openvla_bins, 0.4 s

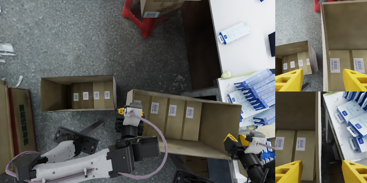R 403 188 688, 0 -60 80, 99 10 8, 48. L -30 80 663, 0 -63 78, 99 13 11, 48. Camera 848, 4 -6 -100

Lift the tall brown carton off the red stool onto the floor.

128 128 128 128 128 128 131 128 128 127 129 127 129 129
